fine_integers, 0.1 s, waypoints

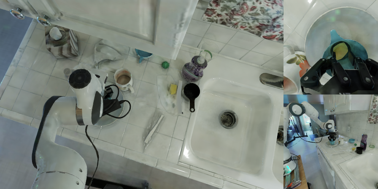R 634 56 258, 0 -1 -100, -60 80 0, 40. Camera 489 -162 1191, 22 4 -97, 19 -98 0
63373,5594,25795,9908,-29793,89,3980

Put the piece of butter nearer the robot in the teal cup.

63373,5594,25795,9984,-29747,-43,3986
